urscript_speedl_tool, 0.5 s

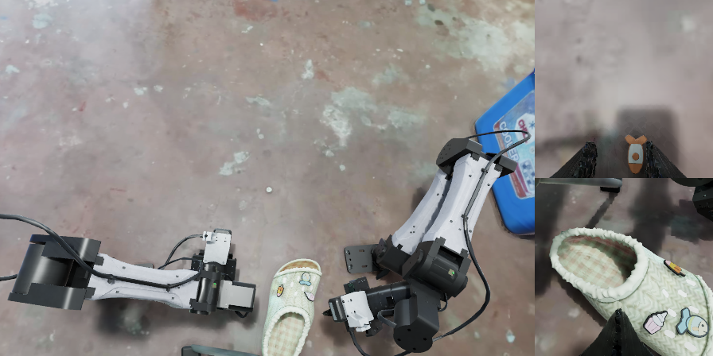R 161 728 -20, -76 63 -18, -24 -1 97, 0. L -88 856 116, 3 82 57, 99 4 -10, 33. Camera 883, 4 93 35, 100 -4 0

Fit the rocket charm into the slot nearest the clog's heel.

speedl(in_tool([0.000, 0.000, 0.000, 0.00, 0.00, 0.00]), a=5) # right
rq_move(255) # right
speedl(in_tool([-0.001, 0.001, 0.004, 0.00, 0.00, 0.00]), a=5) # left
rq_move(167) # left
